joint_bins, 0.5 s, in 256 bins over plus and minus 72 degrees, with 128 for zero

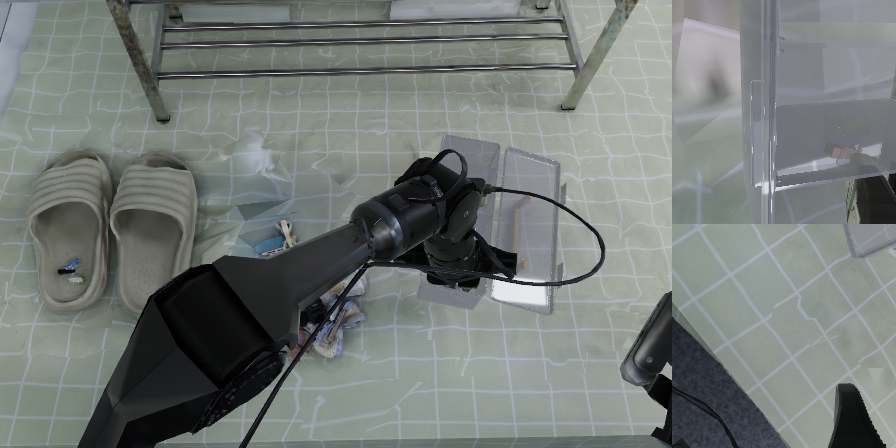R joints -3 41 -35 11 66 -61, 153 -271 161, 39 12 -91, 78 -57 26, 31. L joints -49 128 -106 -12 59 -35, 288 -111 44, -3 -27 -96, -21 -94 27, 12. Camera 9 49 761, 45 0 -89, -1 -100 0

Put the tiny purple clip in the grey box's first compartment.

128 128 128 128 128 128 77 128 129 127 128 128 128 18
